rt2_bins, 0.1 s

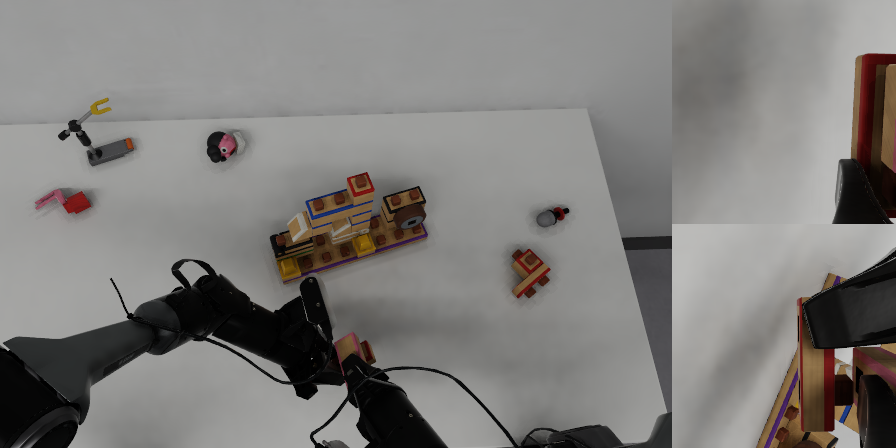R 139 -35 127, 74 38 -55, 34 49 80, 15. L 152 -12 79, -24 -70 -67, -87 -16 47, 31. Camera 5 1 853, 43 -3 -90, -6 -100 1

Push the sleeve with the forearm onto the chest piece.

0 129 127 128 129 128 127 255 128 128 128 128 128 128 204
